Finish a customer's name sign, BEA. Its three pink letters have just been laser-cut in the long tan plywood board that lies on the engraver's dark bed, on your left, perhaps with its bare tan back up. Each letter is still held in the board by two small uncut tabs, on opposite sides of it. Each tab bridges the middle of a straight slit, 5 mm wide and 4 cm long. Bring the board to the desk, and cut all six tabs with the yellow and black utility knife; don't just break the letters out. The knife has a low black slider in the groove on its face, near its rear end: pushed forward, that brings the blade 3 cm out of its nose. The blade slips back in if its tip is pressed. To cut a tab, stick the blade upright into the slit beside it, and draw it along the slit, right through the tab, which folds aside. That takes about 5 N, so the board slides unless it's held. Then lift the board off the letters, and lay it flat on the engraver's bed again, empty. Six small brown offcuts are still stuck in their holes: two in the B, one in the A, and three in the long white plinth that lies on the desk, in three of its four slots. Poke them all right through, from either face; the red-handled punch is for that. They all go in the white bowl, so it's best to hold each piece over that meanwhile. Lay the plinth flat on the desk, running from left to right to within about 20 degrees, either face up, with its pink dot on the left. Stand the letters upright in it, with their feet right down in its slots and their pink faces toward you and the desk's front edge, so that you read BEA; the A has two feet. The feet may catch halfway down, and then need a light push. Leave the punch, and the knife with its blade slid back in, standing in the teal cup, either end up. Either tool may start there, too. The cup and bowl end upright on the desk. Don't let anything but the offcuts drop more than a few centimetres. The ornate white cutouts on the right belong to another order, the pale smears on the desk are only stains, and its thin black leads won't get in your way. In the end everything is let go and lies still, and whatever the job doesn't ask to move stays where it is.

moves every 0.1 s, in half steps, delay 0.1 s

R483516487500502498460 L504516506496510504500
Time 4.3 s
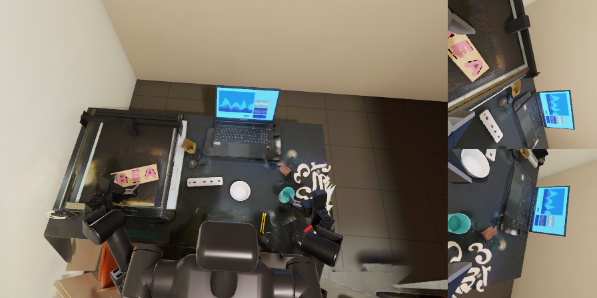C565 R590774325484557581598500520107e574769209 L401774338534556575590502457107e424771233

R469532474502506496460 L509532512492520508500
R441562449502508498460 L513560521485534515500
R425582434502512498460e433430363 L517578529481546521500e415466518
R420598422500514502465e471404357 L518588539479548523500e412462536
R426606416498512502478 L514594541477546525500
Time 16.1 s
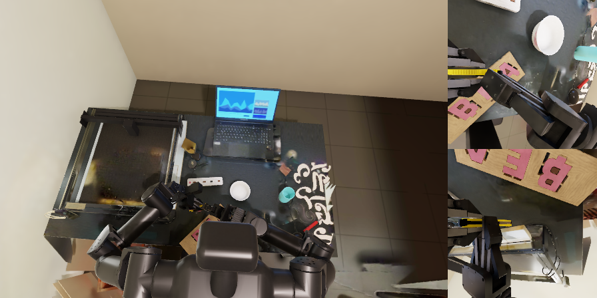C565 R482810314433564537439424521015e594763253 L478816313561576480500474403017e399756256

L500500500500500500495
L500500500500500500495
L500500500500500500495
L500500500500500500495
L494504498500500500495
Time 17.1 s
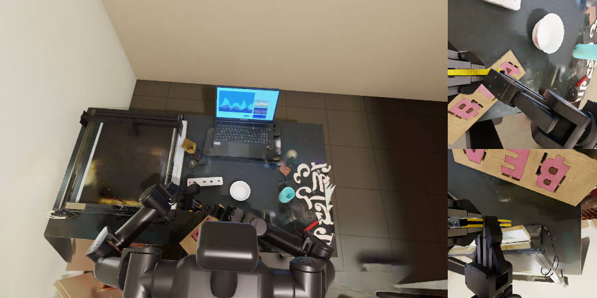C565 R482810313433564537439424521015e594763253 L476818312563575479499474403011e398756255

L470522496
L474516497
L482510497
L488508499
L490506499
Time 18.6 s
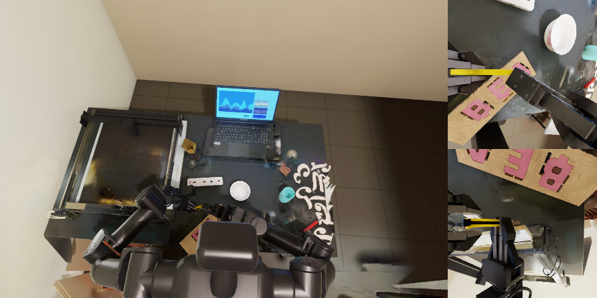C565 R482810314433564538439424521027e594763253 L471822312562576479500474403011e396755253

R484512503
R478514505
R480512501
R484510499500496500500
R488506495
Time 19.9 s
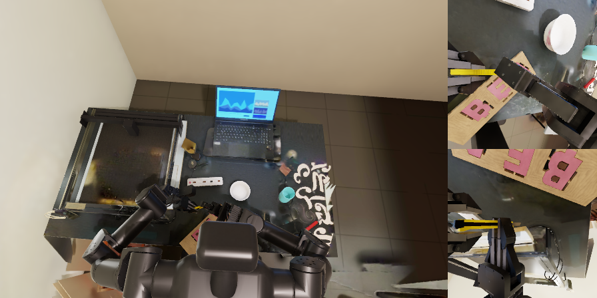C565 R480814317433564538438424520029e591764255 L471822312562576479500474403011e396755253

R496500496
hold
hold
R500500498498500500471
R500500498498500500471
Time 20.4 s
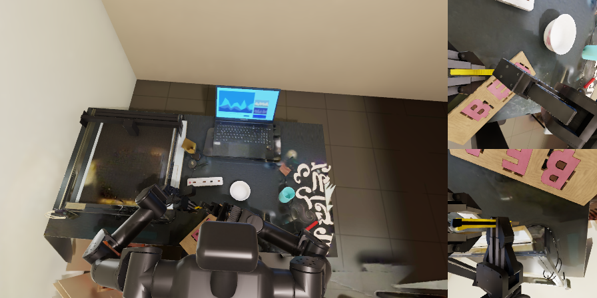C565 R479813316433564537438424520023e591764255 L471822312562576479500474403011e396755253

R500500500500500500483
R502500500500500500486
R502500500500500500486
R500500500500500500486
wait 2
L500500500500500500540
L500500500500500500540
L490490503500500500540
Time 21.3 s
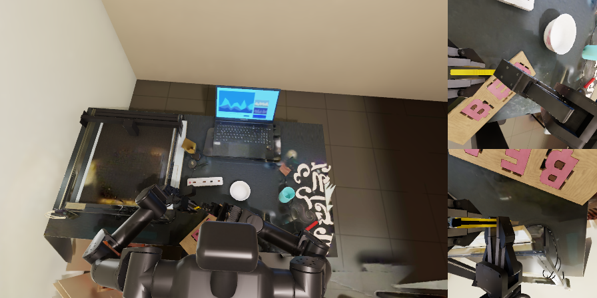C565 R479813316433564537439424520015e591765255 L471822312562576479500474403029e395754253

L480478505500500500540
L459474484502492504540
L446474461504482506540
R500486496508488492490 L440490423504472510527
R498472492513476483490 L441506399507464514513
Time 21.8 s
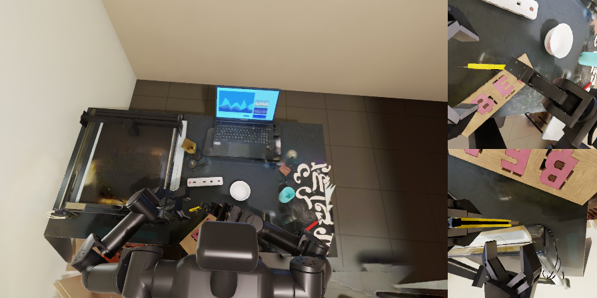C565 R479813315433565535436425517015e591763258 L462815307562578492513480403103e389747241

R495446486523462473490 L456522380503462514500
R497432480530450462490 L468530375503462514500
R499422476534448462490 L488536384503460512500e537472354
R503422474536452462490 L501542392501460512500e555480365
R504422462536454462490 L517544407503462510500
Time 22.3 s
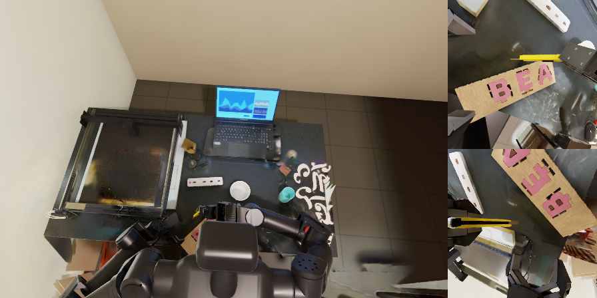C565 R480799308445579528417452471015e591755273 L455822284548585520549493413106e390738210

R506422458536456462490 L526544419502466508500
R510424455536458462490 L533546432500472506500
R514426453536460464490 L533546444500476506500
R510444461529470475490 L524542463500486504500
R504460470521478483490 L515536477498494500500
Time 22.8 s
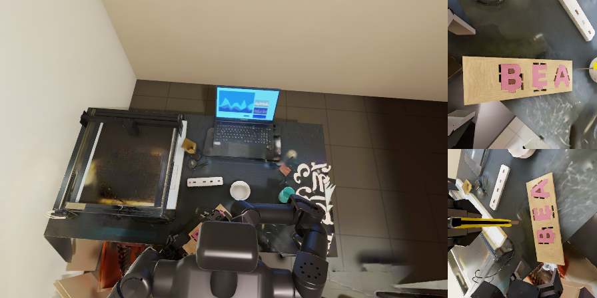C565 R484781297462585536425494434015e584747287 L462833270536587533568499427106e402737193

R503480484510488492490 L502520494
R498492494 L500506500
hold
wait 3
L502514500
L504524502
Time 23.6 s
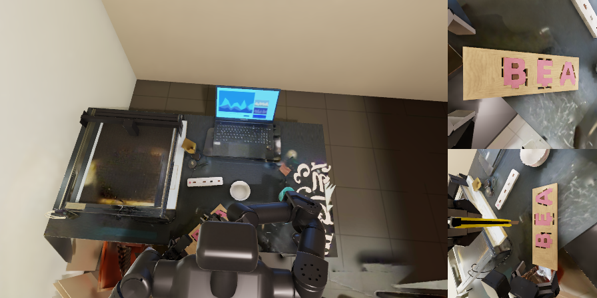C565 R484779295463585538428500430015e582744290 L462836269536587533569499428106e405739193

L504530502
L504532504
L502526502
L500516502
L500508502
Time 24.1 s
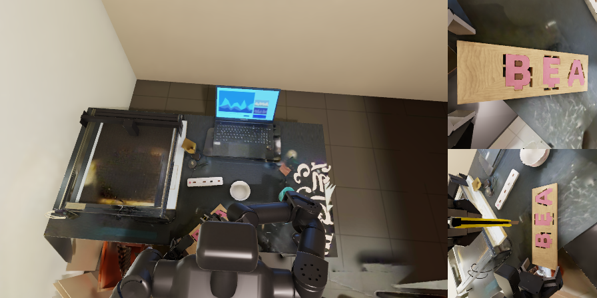C565 R484779295463585538428500430015e582744290 L463843269536587533569499428106e406742194

hold
hold
hold
hold
R496522504 L500500500502498500460
R490546506 L500500500502498500460
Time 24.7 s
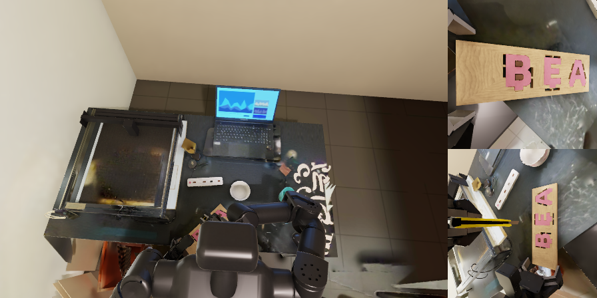C565 R484779295463584538428500430015e582745290 L463843270535587534569500428102e407743194

R483586517 L498500496498500500460
R475614525 L498500496498500500460
R483608519 L498500498498500502460
R490588508 L498502498498500502460
R496558502
